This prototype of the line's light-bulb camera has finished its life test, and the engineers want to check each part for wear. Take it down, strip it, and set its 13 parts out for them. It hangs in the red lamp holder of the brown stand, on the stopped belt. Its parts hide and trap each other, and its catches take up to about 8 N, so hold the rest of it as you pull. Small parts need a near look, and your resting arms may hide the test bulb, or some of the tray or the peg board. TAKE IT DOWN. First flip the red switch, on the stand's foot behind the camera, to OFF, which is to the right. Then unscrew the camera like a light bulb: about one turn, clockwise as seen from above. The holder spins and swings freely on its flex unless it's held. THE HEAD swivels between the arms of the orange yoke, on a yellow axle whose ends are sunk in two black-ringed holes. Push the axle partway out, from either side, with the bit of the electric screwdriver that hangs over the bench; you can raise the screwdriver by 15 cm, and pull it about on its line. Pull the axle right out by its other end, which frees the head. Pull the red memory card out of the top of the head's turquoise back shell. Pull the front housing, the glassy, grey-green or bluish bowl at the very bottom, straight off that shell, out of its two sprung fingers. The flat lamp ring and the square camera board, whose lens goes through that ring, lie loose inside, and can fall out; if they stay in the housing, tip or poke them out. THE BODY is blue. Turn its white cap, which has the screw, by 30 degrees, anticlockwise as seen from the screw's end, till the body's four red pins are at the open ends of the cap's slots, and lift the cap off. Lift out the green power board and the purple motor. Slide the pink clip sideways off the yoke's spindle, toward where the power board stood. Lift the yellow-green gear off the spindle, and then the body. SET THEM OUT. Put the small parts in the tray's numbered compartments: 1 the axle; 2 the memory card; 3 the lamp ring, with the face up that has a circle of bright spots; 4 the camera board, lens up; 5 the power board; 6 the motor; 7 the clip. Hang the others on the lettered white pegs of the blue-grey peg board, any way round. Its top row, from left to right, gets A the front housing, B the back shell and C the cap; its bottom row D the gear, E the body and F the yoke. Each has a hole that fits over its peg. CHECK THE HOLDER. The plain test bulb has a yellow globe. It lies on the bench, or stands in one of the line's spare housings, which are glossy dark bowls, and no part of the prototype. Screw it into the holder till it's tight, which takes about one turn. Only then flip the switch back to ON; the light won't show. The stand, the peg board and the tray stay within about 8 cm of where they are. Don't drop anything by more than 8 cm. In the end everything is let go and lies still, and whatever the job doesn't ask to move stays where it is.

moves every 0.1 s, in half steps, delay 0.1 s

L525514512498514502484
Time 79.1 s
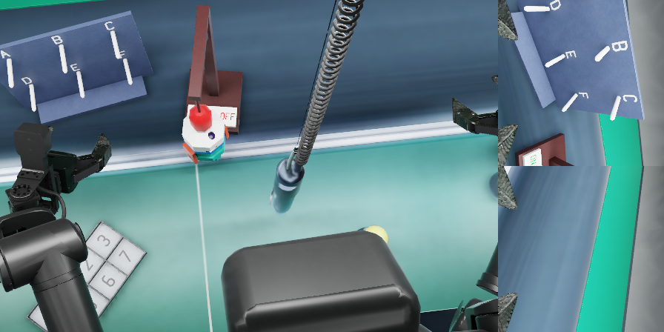C574 R608759369458556572587502549095e592718249 L418760347511557581599501486095e447721220

L550530521494526503484
L544526520494522503486
L543524522495524503470e441486514
L553530526495530505476e432482523
L536528517495524505482
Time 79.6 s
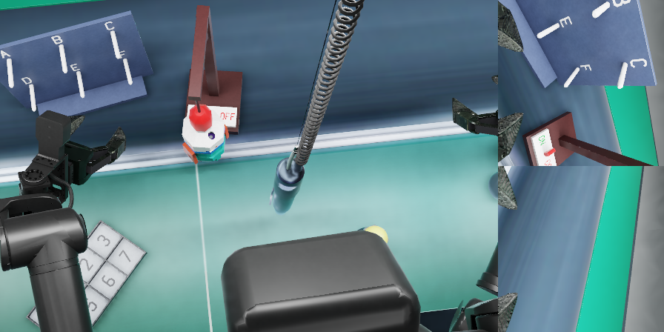C574 R608759369458556572587502549095e592718249 L428766352525561575594502467069e439720223

L546524521494524503470
L553530526493528505475
L543520524497522504482
L543524522495522503470
L551530523494530503475
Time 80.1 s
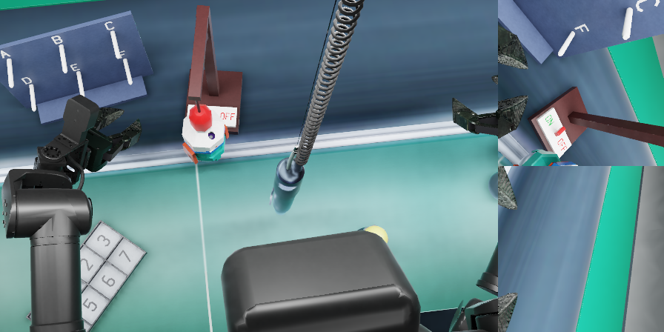C574 R608759369458556572587502549095e592718249 L440774356538565565585503447032e432717232

L543522522495524503482
L539524524495522505484
L553530526495528503488
L541522524495522503494
L539520524495522503500
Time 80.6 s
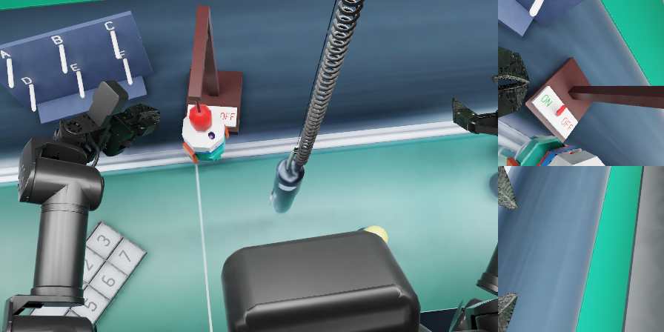C574 R608759369458556572587502549095e592718249 L452781361550570552570502429000e430714245

L547522523495526503500
L543522522495522503500
L524510515498512502500
L518508513498510502500
L521512511498512502500
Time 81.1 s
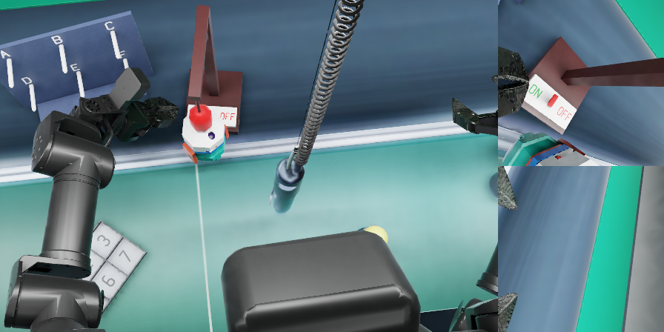C574 R608759369458556572587502549095e592718249 L461786365556573540557501418000e433710258

L524508514498512502500
L519506511498510502500
L515504510500508500500
L513506508500506500500
L513506506498506502500
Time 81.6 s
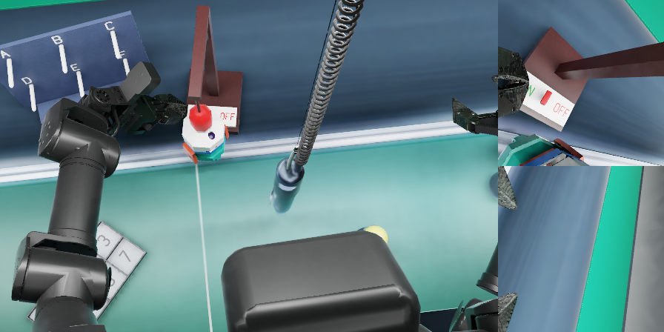C574 R608759369458556572587502549095e592718249 L465789367558574534550500413000e436706267

L515504506498508502500
L513502508500506500500e504478529
L505502505
L496502501
hold
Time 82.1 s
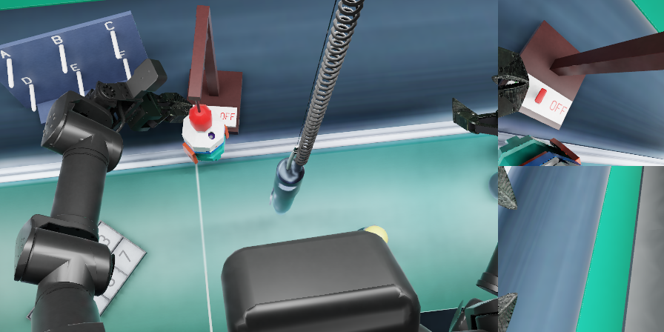C574 R608759369458556572587502549095e592718249 L468790368560574531546500411000e437703272

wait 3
L516504500500504500500
L531510498500508500500
L538508499500508500500
L532504500
L518502501500504500500
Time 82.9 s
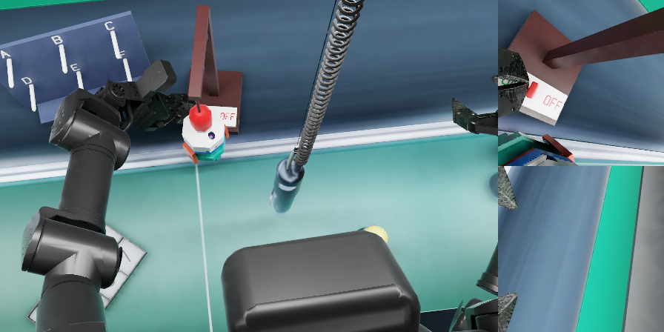C574 R608759369458556572587502549095e592718249 L472792368560574529543500410000e440701274

L521502497
L521500497500504500500e502500500
L525500497
L512502498
L512500500500502500500
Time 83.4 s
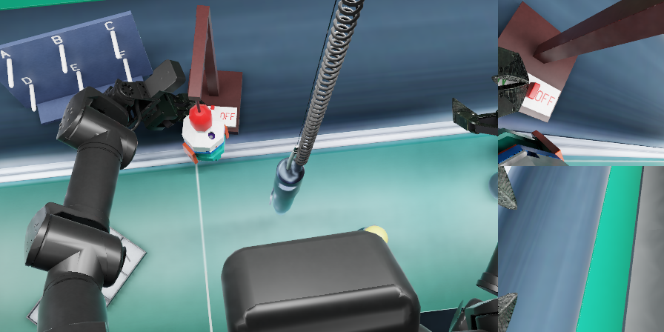C574 R608759369458556572587502549095e592718249 L476792368561574527541500409000e441701275

L518498499500504500500
L522498499
L520498499
L514498498
L508502497
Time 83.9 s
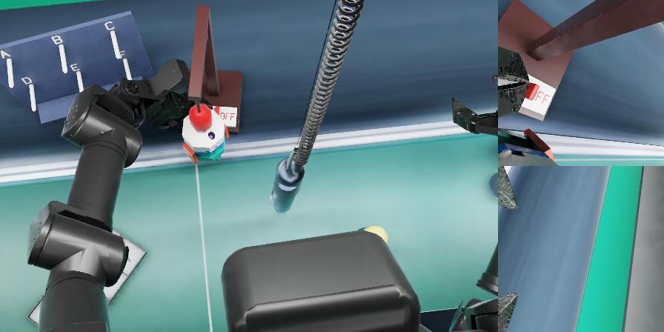C574 R608759369458556572587502549095e592718249 L479792368561575527540500408000e442701275

L506504497e499494506
L508502497
L507502495
L509502495
L509502495
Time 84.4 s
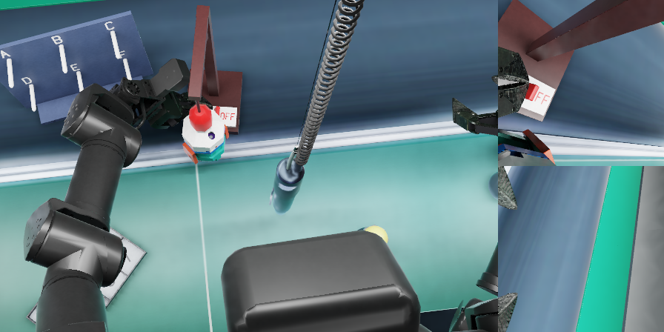C574 R608759369458556572587502549095e592718248 L479792368561575527540501408000e441701276

L507502495
Re526494487 L507502495
Re552486475 L507502495
R505506495e565480469 L507502495
R501506494e569474471 L507502495
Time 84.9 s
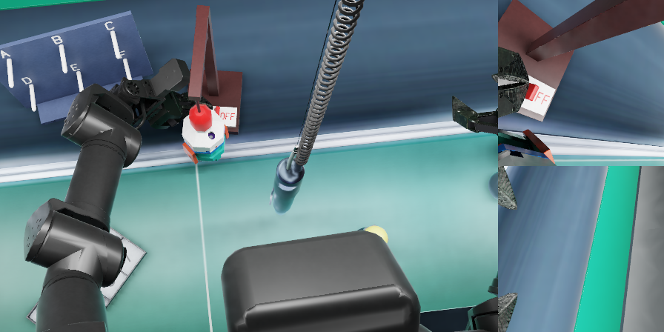C574 R608758370458555572587502549095e596717247 L479792368561575527540501408000e441701276

R501506494e575468472 L507502495
R501508494e581460473 L507502495
R499510494e582454477 L507502495
R499510492e581448481 L507502495
R499510492e583442485 L507502495
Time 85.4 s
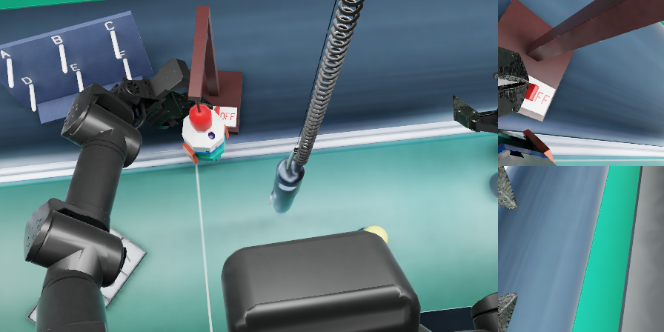C574 R608757370458555572587501549095e611710242 L479792368561575527540501408000e441701276

R501510494e582436491 L507502495
R501510494e577432497 L507502495
R503508492e574430502 L507502495
R505508493e570426508 L507502495
R507508495e567422515 L507502495
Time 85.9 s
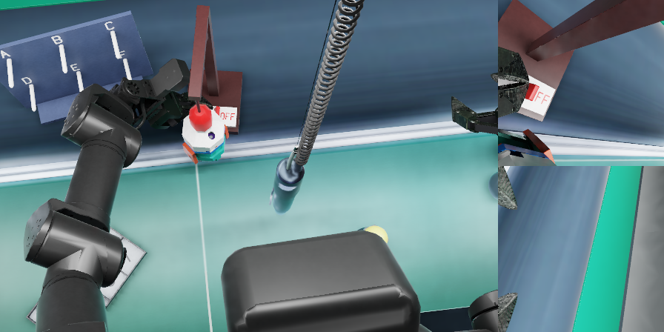C574 R607758370457555572586501550095e626698241 L479792368561575527540501408000e441701276

R508506497e562420521 L507502495
R511504495e557418526 L507502495
R513504496e552416532 L507502495
R515506496e545414539 L507502495
R518504499e538414544 L507502495
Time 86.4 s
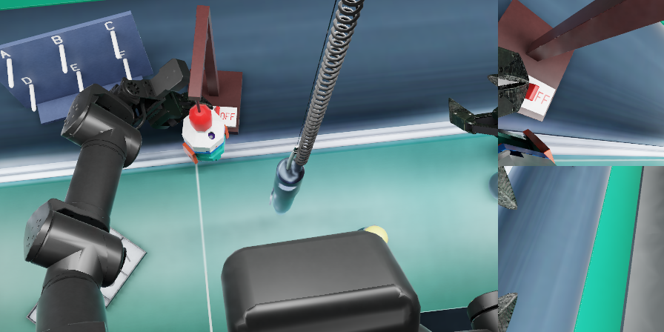C574 R605759369456555571586502551095e636684245 L479792368561575527540501408000e441701276

R522500501498506498500e534414549 L507502495
R526500500498506498500e527414552 L507502495
R530496500500508500500e520426545 L507502495
R533498498500508500500 L507502495
R541498498500510498500 L507502495
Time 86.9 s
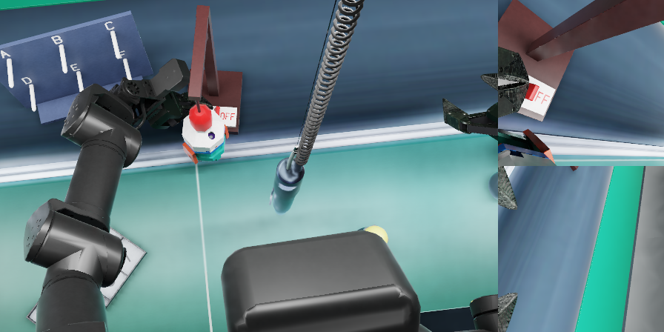C574 R603759369455556570585503553095e640674253 L479792368561575527540501408000e441701276

R541500498500510498500e513452522 L507502495
R535500495500510500500e511454522 L507502495
R545498498500512498500 L507502495
R553498497500512498500 L507502495
R553498495498512498500 L507502495
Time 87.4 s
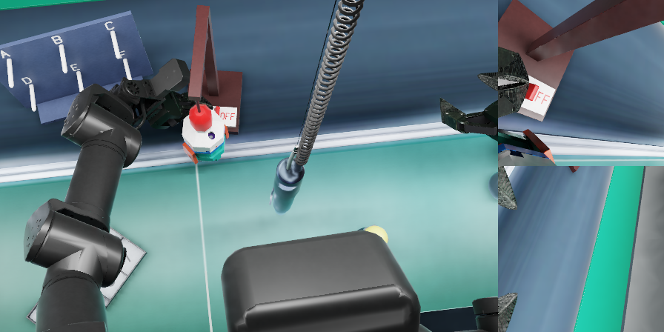C574 R602759370455555570585502553095e641671255 L479792368561575527540501408000e441701276

R535502495498508500500 L507502495
R521502497 L507502495
R511508493 L507502495
R507504495 L507502495
R504502499 L507502495
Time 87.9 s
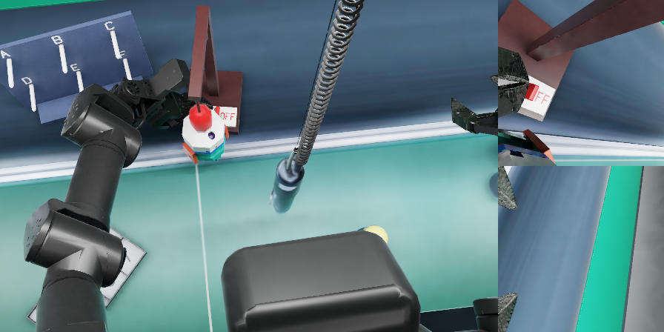C574 R607759369458556571587502550095e642668255 L479792368561575527540501408000e441701275

L507502495
L507502495
L507502495
L507502495
R471500494502492500500 L489494494
R439500487504486503500 L471488492500498500500
R421500485503482505500 L454484494
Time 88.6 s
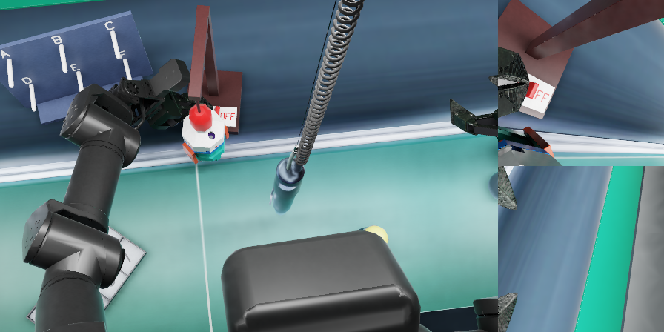C574 R604759368456555571585501552095e642669255 L478791368561574527539500408000e440701275

R451502489501488504500 L469492494
R454500494501490504500 L470490496500496500500
R439500489502488502500 L463486493498494500500
R423500485502486502500 L450484493498494500500
R453502491502492502500 L470490496
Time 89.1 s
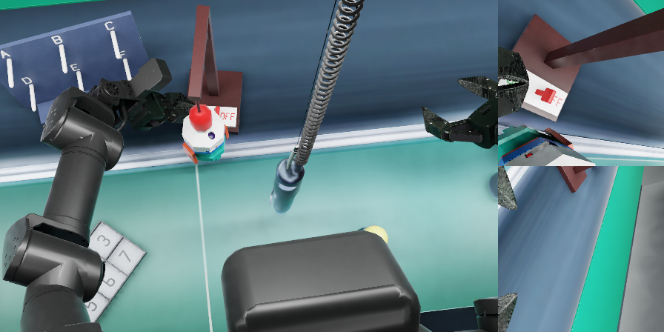C574 R589759365446552566578503562095e640672256 L469787366560574528542500409000e433702270

R452502493502494502500 L480494497505506505500
R439502489502490502500 L485492494511514510500
R423500485501486504500 L479492493512516514500
R453500491500492502500 L487498494507510509500
R450500493500492502500 L489492492509510505500
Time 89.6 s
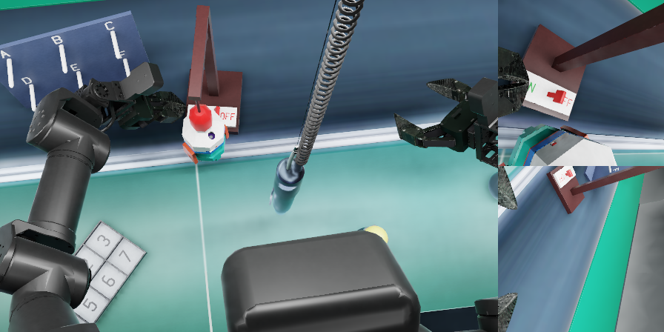C574 R575759363439550562573503569095e638676257 L464785366558576529535509407000e428702267

R439500491502490502500 L486486488513514506500
R423500487503488505500 L480486485515516506500
R451500491502492502500 L489494490510510503500
R451500491500494502500 L490488486510508501500
R439500491502492502500 L491476481514514498500
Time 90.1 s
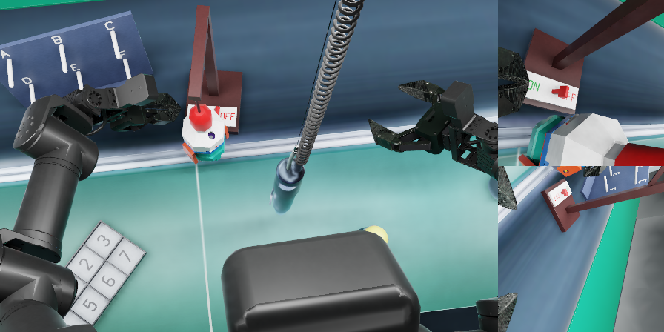C574 R561759361434549557567504574095e636680258 L462781363559575530523520405000e424702263

R421500487501488504500 L483474477516516498500
R452500493502492502500 L486486486510508499500
R450498493502492502500 L490480484509508495500
R439500489502490502500 L493468479512514490500
R423500485501488504500 L485464476512514490500
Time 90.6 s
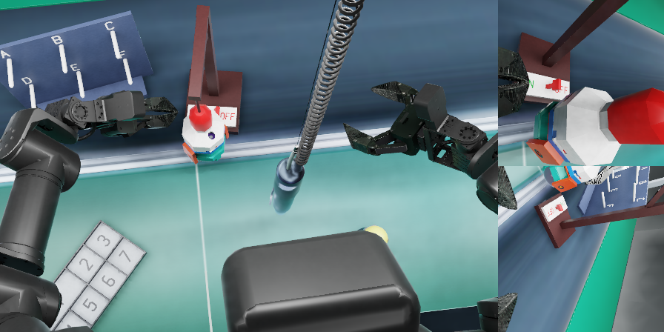C574 R547760358429547553561504579095e632685260 L461774359566569531513531406000e419702259

R450498493502492502500 L486480484507506495500
R450498493502492502500 L490476482503506490514
R439500489502490502500 L497462475504512484513
R423502485500490502500 L491458475504512484512
R452500493500494502500 L491472489503506490505
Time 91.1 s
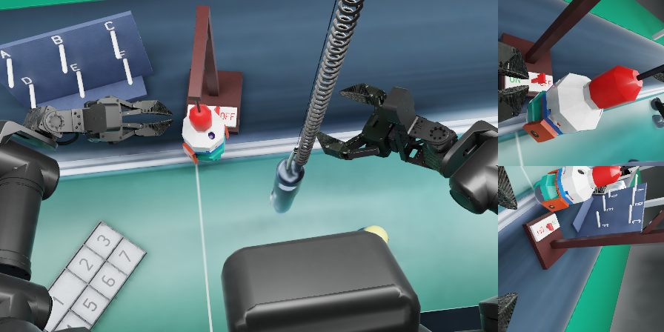C574 R532760355424544547554504584095e627690263 L461766353576559527506535407011e416700257

R450496493502492502500 L497472492497506490515
R441500490502490502500 L504460484494510483514
R423500485501488504500 L506452487495512481510
R453500491502494502500 L503472494497506490500
R453500491502494502500 L508474501493504491515
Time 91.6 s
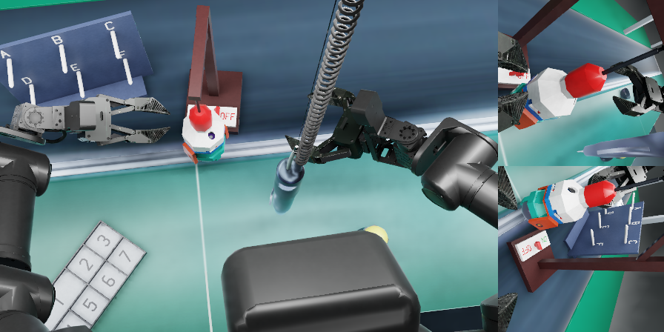C574 R517760353419542541547504588095e621695267 L461757348585549518502532405026e418699260

R441502490502490500500 L515466494488508486514
R424500483502488502500 L519460495486510486511
R453498491502492502500 L510476499491506491500
R453502489502492502500 L512478502491504493515
R441504488504490503500 L518476499483506492514
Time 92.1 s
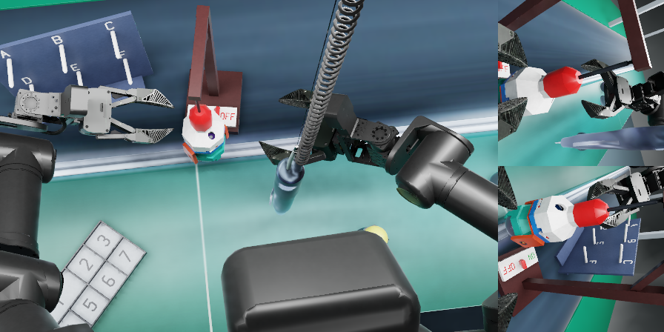C574 R504760350416540536540503592095e614699270 L465751346591542508499522402041e420698265

R428498482503488505500 L522472499483508492510
R453498489502492502500 L514480502489506494500
R463498491502494502500 L510486503490504497509
R465500491504494503500 L510486503488504498508
R463500487503492505500 L510486503490504499506
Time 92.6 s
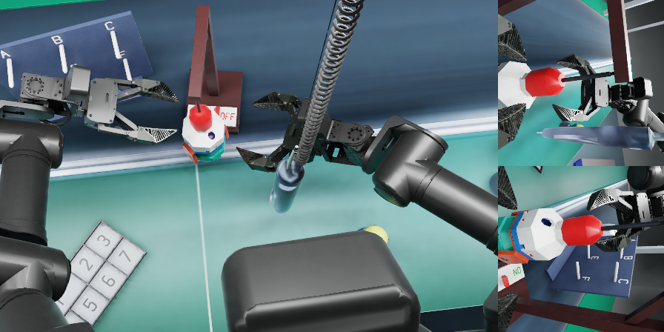C574 R492760347412537530533502594095e608703273 L469746345593537498494510401056e423697269

R473500490502494502500 L507488505492502497500
R479500493502496500500 L506492503494502497500
R482500496 L504494503494502499500e492484511
R484502496502496502500 L502492502e491484509
R484500496 L498500500495502503500
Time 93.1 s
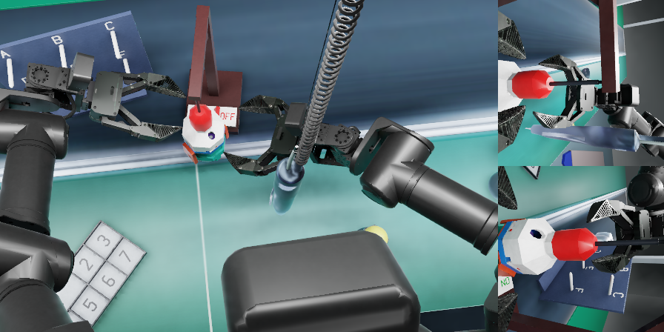C574 R485760345410535527529501596095e604704274 L472744346594534493492504400059e424695272

R486502496 L502496500496502499500
R485500494500496500500 L504494501494502499500
R490502497 L502496502
L499496504
L498498502
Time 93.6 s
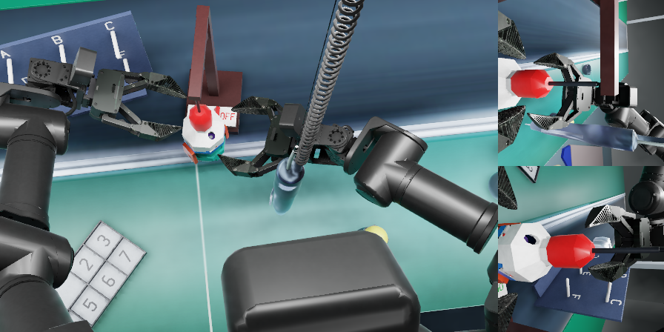C574 R483760344409534524526501597095e602705275 L472744346594534491490500400059e424694273

hold
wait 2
L514504498
L527510494
L530516490
L515512492
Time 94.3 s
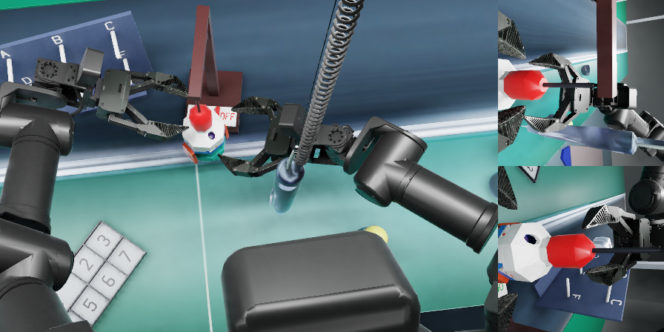C574 R483760344409534524526500597095e602705275 L476744345594534491490500400059e424695272

L513508496e491502491
L516508498
L515510496
L514506498
L514508498
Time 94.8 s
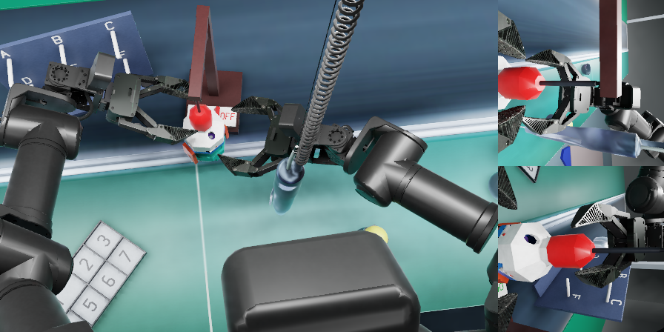C574 R483760344409534524526500597095e602705275 L479746345594534491490500400059e424695271

L512508498
L508504497500498500468e493500493
L502504498500498500468e493500493
L497506495500500502475
L498504498500500500488
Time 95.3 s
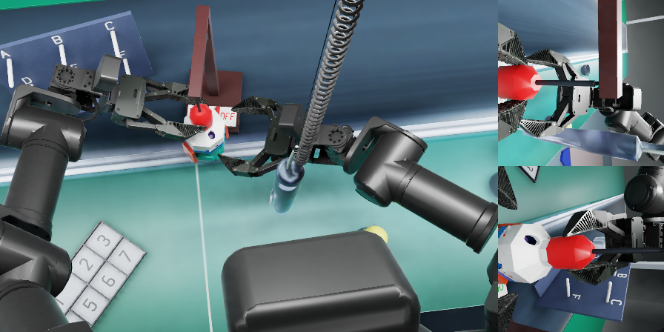C574 R483760344409534524526500597095e602705275 L481746345594534492491501400040e423696271

L500504498500500500488
L500504498498500500488
L500504500498486500490
L500504502500472502490
L498504500500466500490
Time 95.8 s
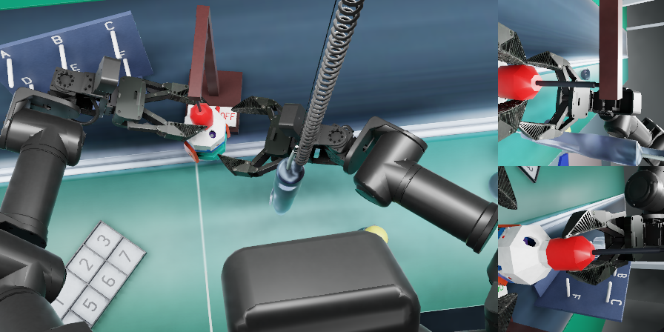C574 R483760344409534524526500597095e602705275 L482746345594534498498501400040e420697267

L499504496498468500490
L499504496498468500490
L499504496500468500490
L501504496500468500490
L501504496498470500490
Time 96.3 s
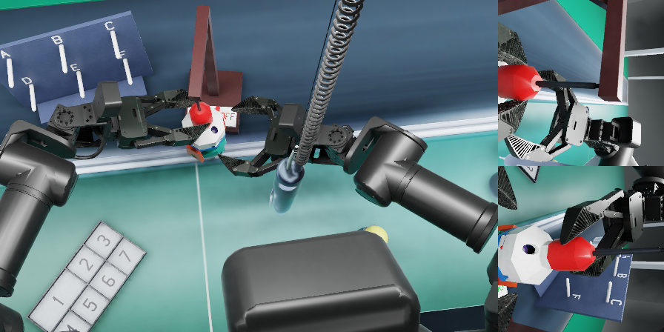C574 R483760344409534524526500597095e602705275 L481746347590534528529501404040e408697249

L501504496498470500490
L499504496498468500490
L499504494498482500490
L501504492
Le505508495
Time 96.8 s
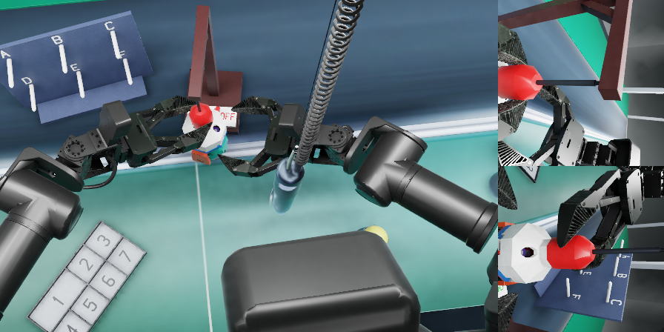C574 R483760344409534524526500597095e602705275 L481746347581534547550501413040e403696238

hold
hold
hold
hold
hold
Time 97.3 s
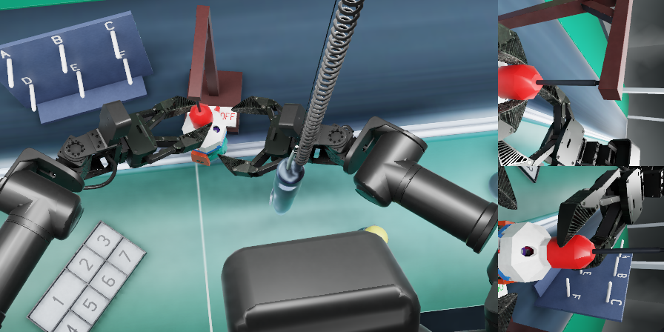C574 R483760344409534524526500597095e601705275 L481746347581534547550500413040e404697238

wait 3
R485508506502506500500
R470514512502510500500
R473512502500506500500
R478510501
R481512505
R479510505
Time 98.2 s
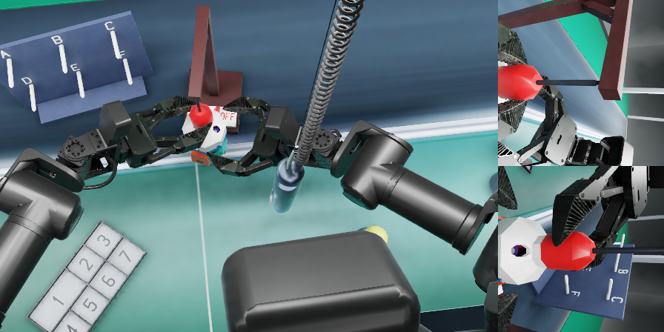C574 R477762346411534529530499595095e597707275 L481746347581534547550500413040e404697238

R489504505
R492502503
R489504505
R485506504
R485504504
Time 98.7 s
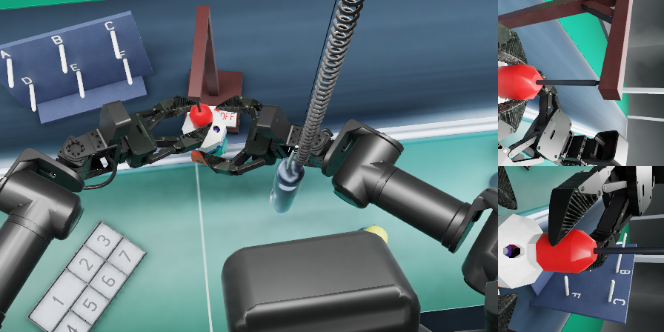C574 R474764347411534529531499595095e593708276 L481746347581534547550500413040e404697238

R487504504
R492502503500500502472
R496500501500500500472
R500502500500500500475
R500500500500500500486
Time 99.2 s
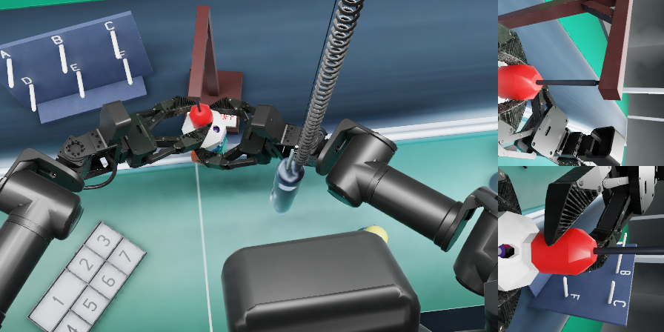C574 R472765348411534529531499595080e590708276 L481746347581534547550500413040e404697238

R500500500500502500487
R500500500500502500487
hold
hold
hold
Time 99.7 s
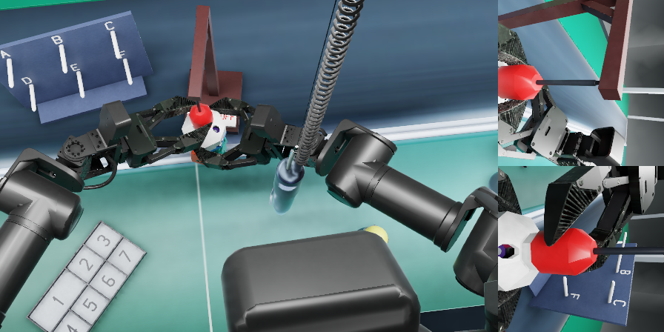C574 R472765348411534530531499595080e590708276 L481746347581534547550500413040e404697237

hold
L498502502500484500490
L498502502500468500490
L496502499500464500490
R500500498 L496502499500464500490
R498500498500502500490 L496502499498464500490
R498500498 L496502499498464500490
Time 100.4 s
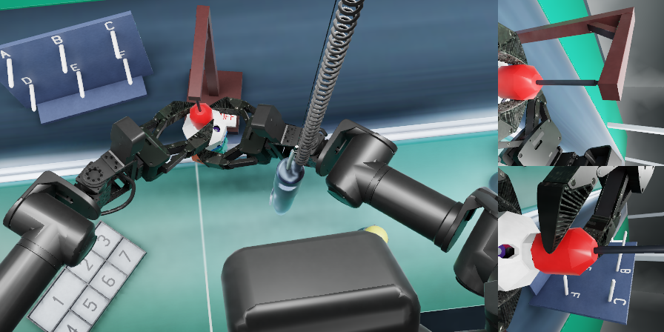C574 R472765348411534530532499595080e590708276 L480746348565534568572501431040e403697229

L496502499500462500490
R500500500 L496502499500462500490
R500500500500502500490 L496502497498464498490
L496502499498464498490e545538470
L496502499500464500490e553544471
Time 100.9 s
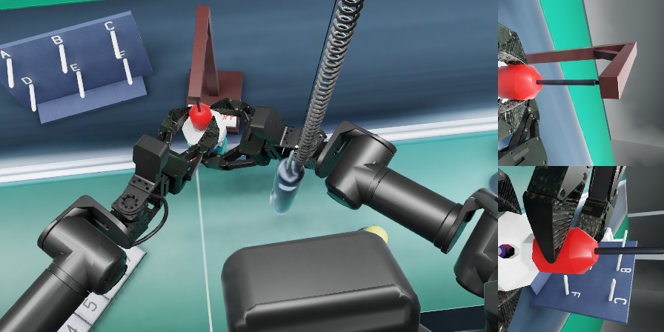C574 R472765348411534531533499595080e590709276 L479746348541534585590501456040e407702223

R500500502500502500490 L496502499500462500490
L496502499498462498490
L496502499498464498490
R500500502500504500490 L496502499500464498490
L496502499500462498490
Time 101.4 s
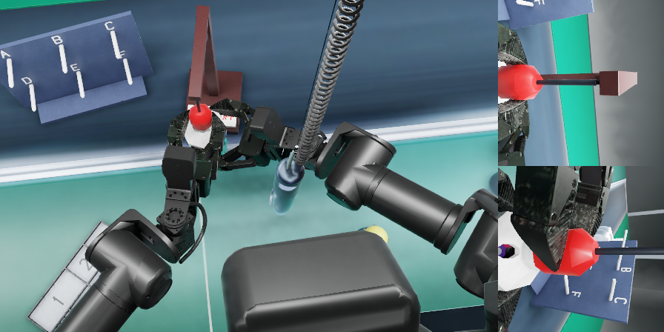C574 R472765348411534531533499594080e590709276 L478746349510534594599501489040e421712218

R502500502 L496502499498462498490
L496502499498464498490
R501500504500504500490 L496502499500464498490
L496502499500462500490
R502500502 L496502499498462498490
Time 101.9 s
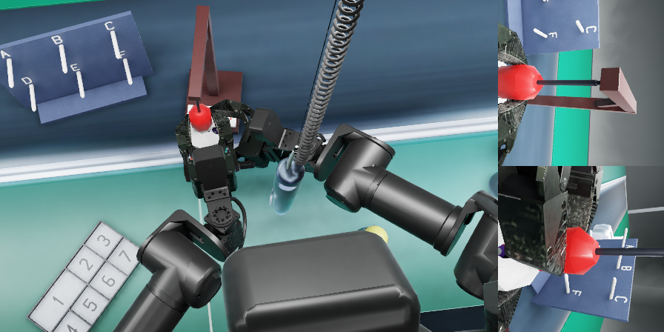C574 R472765347412534533535499594080e591709275 L477746348478533592597501523040e440720219

R501502504 L498502500498462498490
R501500504 L498502502500478498490
R501500504 L500502502500494498490e498500516
Le486500512
hold
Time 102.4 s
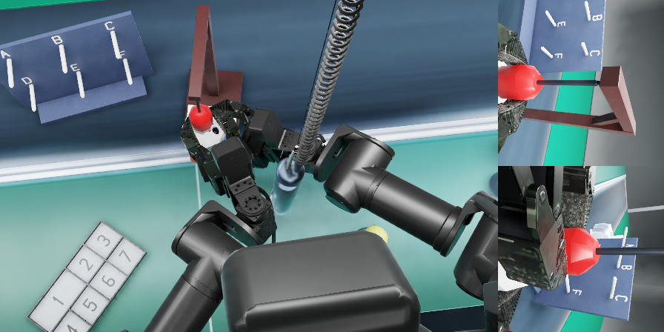C574 R472765348412534533535499594080e590709275 L476746348458533584589500545040e454722223

hold
hold
L500502502500500500520
L500502500500500500520
L498498500500498500517
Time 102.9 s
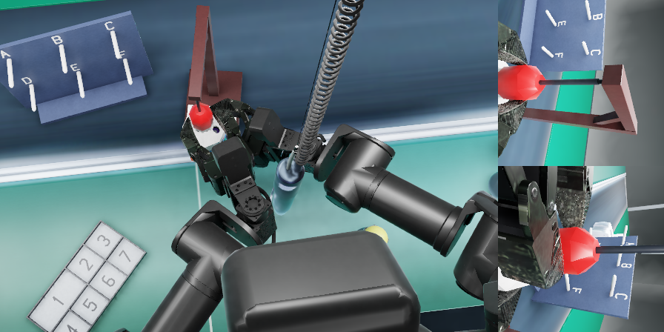C574 R472765348413534534536499593080e590709275 L476747348458534584589500545047e453722223

L498496502500498500507
L498496502
L498496502
L498496502
hold
R498500498500498500490 L500498502500516500500
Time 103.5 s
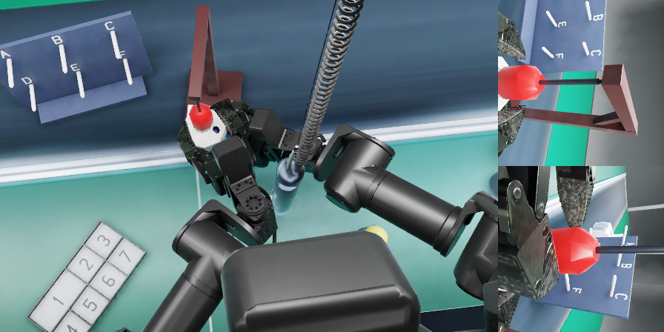C574 R472765348412534534536499593080e590709275 L476747348457534584589500545059e452722223

R499500496500494500490 L504500503500532500500
R500500498500492500490 L496502497500536502500
R500500500500490500490 L501502496500536502500
R498500500500490500490 L499502496500536502500
R498500500500490500490 L498502498500536502500
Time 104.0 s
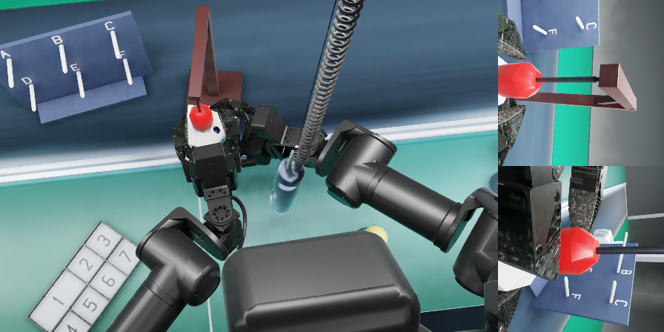C574 R472765347411534529530500595080e590708276 L478746349483534593598500518059e436719220

R498500498500490500490 L498502498500534502500
R500500498500490500490 L498502498500534500500
R500500498500490500490 L498502498500536500500
R500500498500492500490 L496502497500536502500
R498500498500492500490 L496500499500534502500
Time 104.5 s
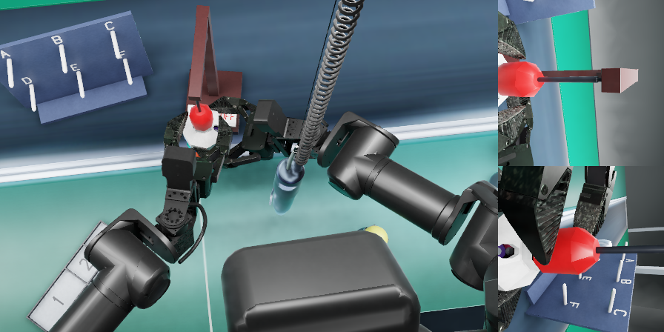C574 R472765347408534521523500597080e589707279 L479747348516534593599499484059e418710220

R498500498500490500490 L496500501500534502500
R498500500500490498490 L496500501500536502500
R500500500502490498490 L496500501502536502500
R500500498502490500490 L494500501502534502500
R500500498500490500490 L496502501500534502500
